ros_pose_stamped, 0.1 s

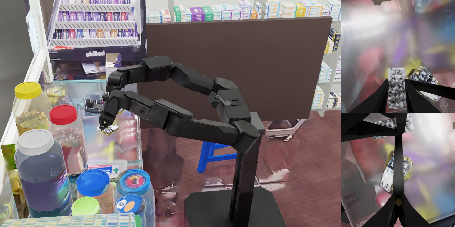R 708 13 60, 19 41 -89, 91 -42 0, 9. L 749 115 70, 42 -9 -90, -20 -98 0, 24. Base. Camera 603 1619 1151, -9 -82 -56, -99 11 0
right_pose: {position: {x: 0.7081, y: 0.0134, z: 0.0595}, orientation: {x: -0.820, y: -0.523, z: -0.195, w: 0.126}}
right_gripper: {position: 0.0094}
left_pose: {position: {x: 0.7494, y: 0.1148, z: 0.0699}, orientation: {x: 0.971, y: -0.099, z: 0.218, w: 0.022}}
left_gripper: {position: 0.0245}
base: {forward: 0.0000, left: 0.0000, turn_left: 0.000}

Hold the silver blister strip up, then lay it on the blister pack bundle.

right_pose: {position: {x: 0.7026, y: -0.0211, z: 0.0586}, orientation: {x: -0.825, y: -0.514, z: -0.198, w: 0.127}}
right_gripper: {position: 0.0040}
left_gripper: {position: 0.0179}
